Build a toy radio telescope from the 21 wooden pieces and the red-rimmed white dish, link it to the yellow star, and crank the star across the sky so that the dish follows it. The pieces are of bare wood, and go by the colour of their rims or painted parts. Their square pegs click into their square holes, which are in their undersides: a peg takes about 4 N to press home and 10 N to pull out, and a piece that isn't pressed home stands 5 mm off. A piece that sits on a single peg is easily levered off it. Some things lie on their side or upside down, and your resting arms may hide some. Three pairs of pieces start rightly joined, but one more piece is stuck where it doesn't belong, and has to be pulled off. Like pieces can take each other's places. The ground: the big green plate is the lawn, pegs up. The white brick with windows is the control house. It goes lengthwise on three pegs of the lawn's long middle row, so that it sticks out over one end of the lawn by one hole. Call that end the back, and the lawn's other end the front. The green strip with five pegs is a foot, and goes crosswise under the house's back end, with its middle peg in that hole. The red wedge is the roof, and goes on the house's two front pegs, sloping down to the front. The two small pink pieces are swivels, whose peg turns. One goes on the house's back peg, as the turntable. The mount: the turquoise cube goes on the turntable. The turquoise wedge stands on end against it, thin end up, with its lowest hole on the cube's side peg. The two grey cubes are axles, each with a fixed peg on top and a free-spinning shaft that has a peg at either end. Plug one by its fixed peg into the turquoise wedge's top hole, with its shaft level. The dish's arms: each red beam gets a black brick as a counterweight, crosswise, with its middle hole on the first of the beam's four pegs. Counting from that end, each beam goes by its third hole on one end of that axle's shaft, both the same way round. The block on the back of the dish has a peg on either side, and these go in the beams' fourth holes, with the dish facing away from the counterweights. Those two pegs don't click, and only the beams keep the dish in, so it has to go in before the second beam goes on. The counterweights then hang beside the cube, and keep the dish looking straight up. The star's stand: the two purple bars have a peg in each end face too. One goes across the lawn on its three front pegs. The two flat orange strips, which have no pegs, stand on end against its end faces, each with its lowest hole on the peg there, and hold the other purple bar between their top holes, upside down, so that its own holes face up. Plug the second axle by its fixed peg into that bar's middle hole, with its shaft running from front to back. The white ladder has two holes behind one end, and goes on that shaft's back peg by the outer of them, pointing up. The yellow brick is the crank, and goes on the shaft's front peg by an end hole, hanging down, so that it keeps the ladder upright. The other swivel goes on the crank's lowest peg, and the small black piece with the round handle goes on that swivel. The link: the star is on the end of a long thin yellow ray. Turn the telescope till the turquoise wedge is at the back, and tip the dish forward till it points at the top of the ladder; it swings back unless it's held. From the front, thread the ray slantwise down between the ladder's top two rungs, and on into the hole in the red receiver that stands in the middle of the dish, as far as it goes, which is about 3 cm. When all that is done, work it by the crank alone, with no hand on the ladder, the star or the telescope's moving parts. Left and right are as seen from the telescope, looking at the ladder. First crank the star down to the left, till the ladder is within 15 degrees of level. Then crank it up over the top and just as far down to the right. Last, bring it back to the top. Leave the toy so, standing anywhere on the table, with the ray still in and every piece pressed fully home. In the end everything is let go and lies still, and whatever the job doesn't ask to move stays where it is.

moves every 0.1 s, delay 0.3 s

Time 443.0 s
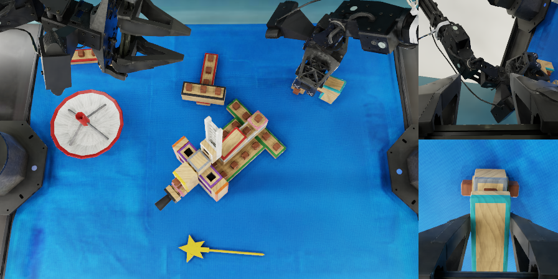C572 R550683343498600503552499585031 L488618322593525474467590472043

L511537509497501508500
L510536508497501508500
L509537508496501508500
L509537506496501508500
L507533505496501506500
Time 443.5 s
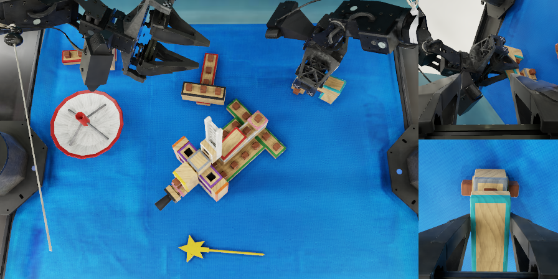C572 R550683343498600503552499585031 L493633326590535472457584467043

L505527503497500505500
L503521501498501504500
L503516501498501503500
L502512500499501502500
L501506499
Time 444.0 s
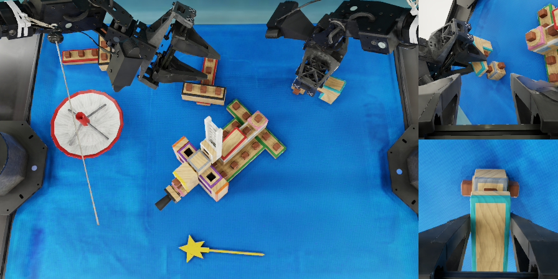C572 R550683343498600503552499585031 L497649329585542469448576461043

L500504498500501501500
L500504499
L500506499500501501500
L500506499
L500505499500501501500
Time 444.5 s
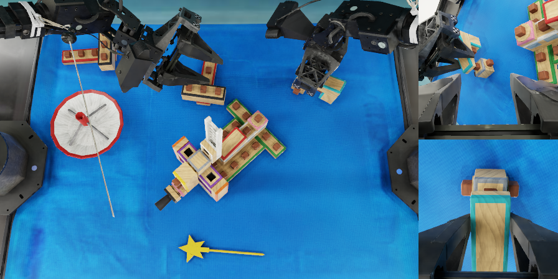C572 R550683343498600503552499585031 L498653330584544468446573459043

L500504499
hold
L499498498
L499497498
L499496498
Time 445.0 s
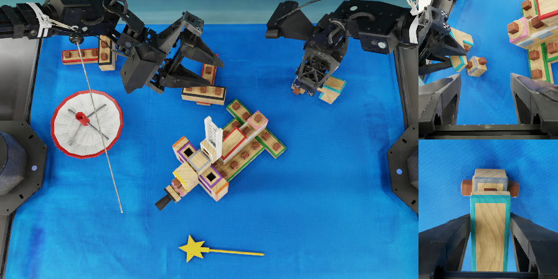C572 R550683343498600503552499585031 L498656330583545468444572458043

L499497498
L499497498
L499497498
L499497498
L499497498
L499498498
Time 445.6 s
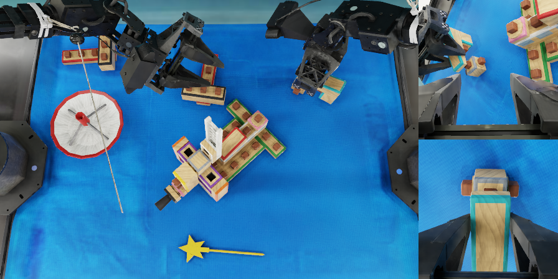C572 R550683343498600503552499585031 L498656330583545468444572459043

L499500499
L500501499
L500502499
hold
R499496500498502499490 L500502499
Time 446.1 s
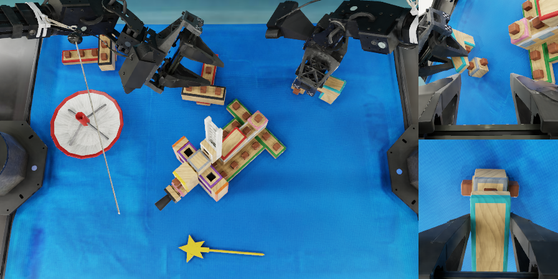C572 R550683343498600503552499585031 L498655330583545468445573459043

R498492500497503497490
R497495502498503498490
R496500503
R497502502
R497503502
R497504501
R498504501
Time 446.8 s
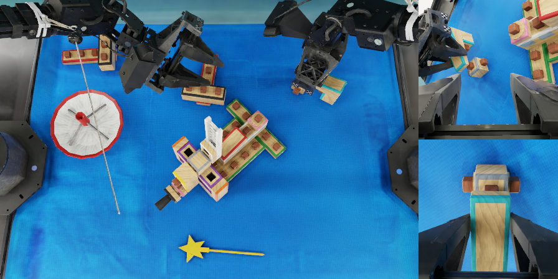C572 R550683343500600500555500584031 L498655330583545468445573459043

R499504500
R499503500
hold
hold
hold
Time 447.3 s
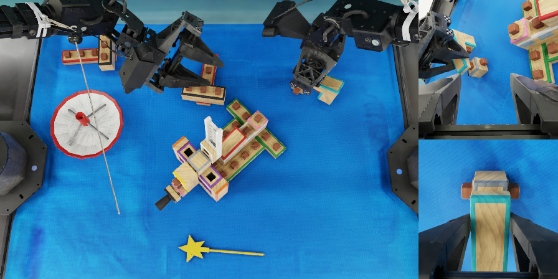C572 R549684344500600500555500584031 L498655330583545468445573459043

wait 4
R501501499500499500490
R500502500
R500502500
R501502500
R501502500
hold
R500502500
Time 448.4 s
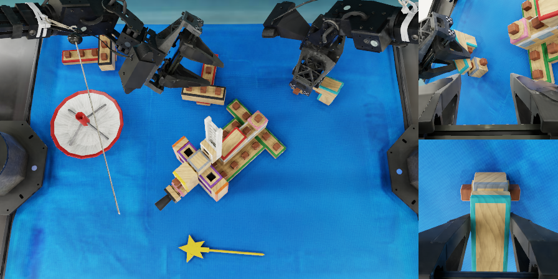C572 R549685343500600500555500583031 L498656330583545468445573459043

R499502499
R500502499
R500502500
R500502500
hold
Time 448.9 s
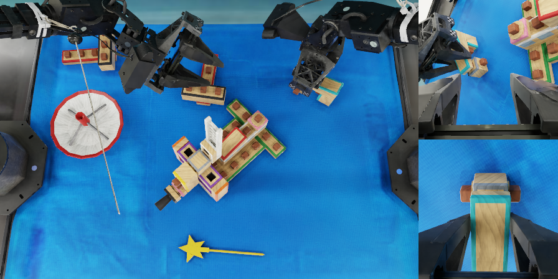C572 R549685343500600500555500583031 L498656330583545468445573459043

hold
hold
hold
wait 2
R500502500
R500503500
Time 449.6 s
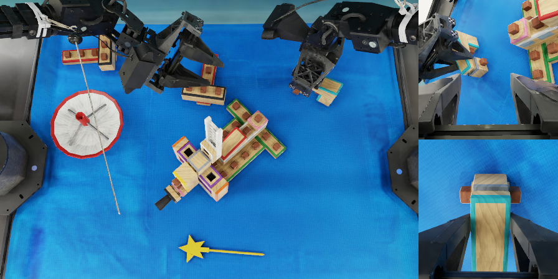C572 R549686343500600500555500584031 L498656330583545468445573459043

R501504499
R501504499
R502505498499500499490
R502505498
R502505498
R503506498499499499490
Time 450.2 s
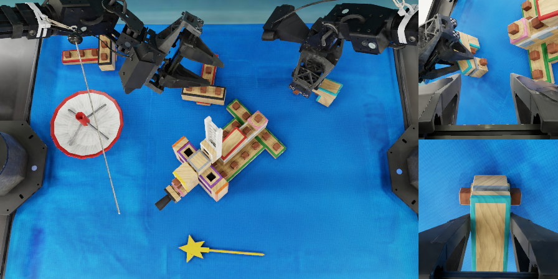C572 R549687343499600500555500584031 L498656330583545468445573459043

R503505497
R500500500500500500490
hold
hold
hold
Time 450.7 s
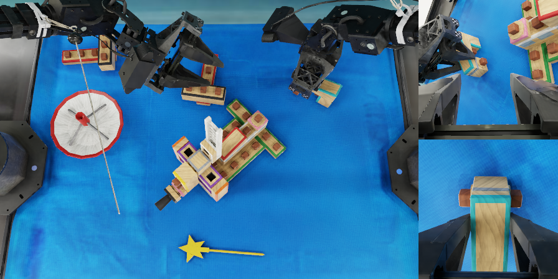C572 R550688343500600500554500584031 L498656330583545468445573459043

R500495500
R500491500
R500480499
R498468500500499501490
R496468493495494503490
R495473485489490505490
R495481480485489506490
R494485480485489507490
R493486480485489509490
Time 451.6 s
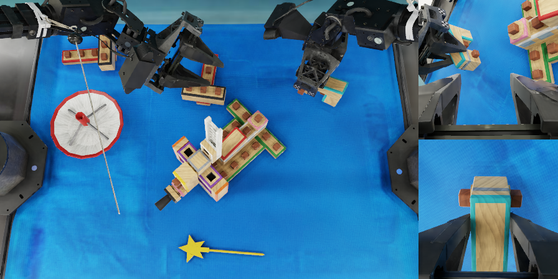C572 R550681339501600492548507588031 L498656330583545468445573459043

R491486480485488510490
R490485481486489511490
R489485481486489512490
R489485482486489513490
R489485483486489514490
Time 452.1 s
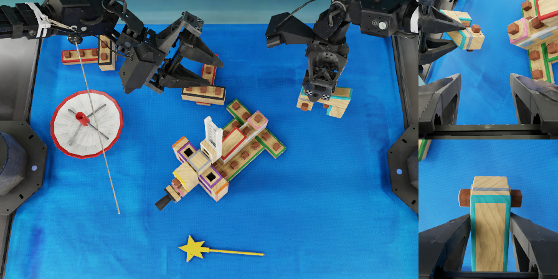C572 R548676328493594466525535590031 L498656330583545468445573459043

R488484484487490515490
R487483485487491515490
R487482486488491516490
R486482487488491517490
R486482489489492518490
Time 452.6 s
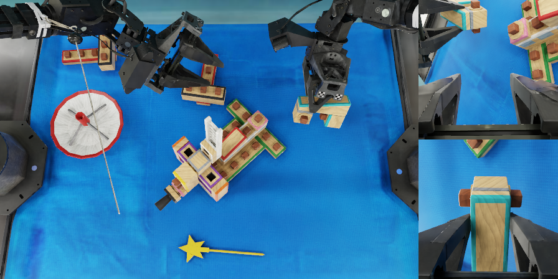C572 R544671320482582446500555584031 L498656330583545468445573459043

R486483490489492519490
R486484492490493520490
R487485493491494520490
R487486494491495520490
R487487494492495521490
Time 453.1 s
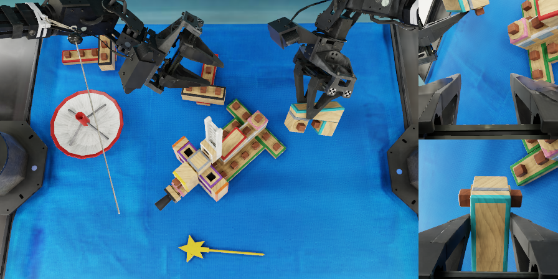C572 R539666315471568433475562574031 L498656330583545468445573459043

R488488495492496521490
R488489496492498521490
R488489498493499521490
R489489499493499522490
R489488501495500522490
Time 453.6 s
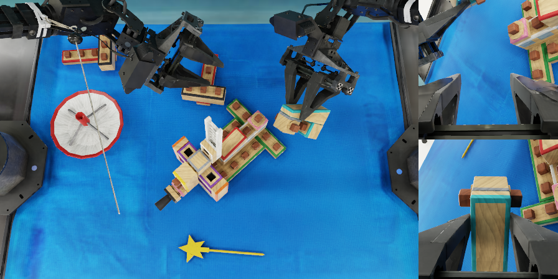C572 R534661314458551425449556566031 L498656330583545468445573459043

R489488503495502522490
R489487505496503522490
R490488506496504522490
R490488508497505522490
R490488508498505522490
